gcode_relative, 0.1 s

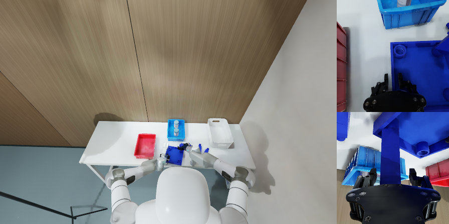R 619 -45 115, 60 40 -69, -54 84 1, 54. L 574 96 26, 69 -11 -71, -16 -99 -1, 24. Camera -64 29 1269, 69 4 -72, 5 -100 -1

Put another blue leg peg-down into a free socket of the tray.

T1 G91 G1 X-11.0 Y-5.2 Z4.4 A4.8 B1.9 C-2.9 S54.5
T2 G91 G1 X-9.2 Y0.0 Z15.3 A-2.4 B-1.8 C-0.9 S24.1
